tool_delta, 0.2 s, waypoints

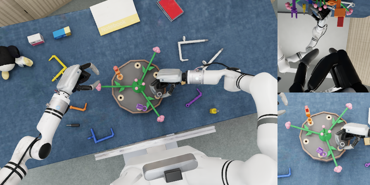R 89 911 80, -41 25 -88, -91 -1 42, 18, tips -20 103 113, -37 120 137, -30 83 79, -44 83 63, -60 81 54. L -150 756 131, 97 21 10, -12 6 99, 23, tips 17 98 119, 42 120 139, 32 81 77, 43 81 61, 56 86 48. Camera 1008, 0 99 10, 100 0 0

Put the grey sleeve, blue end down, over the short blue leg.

R495499502500500500482t500500500i500500500 L500500500500500500504t500500499i500499500
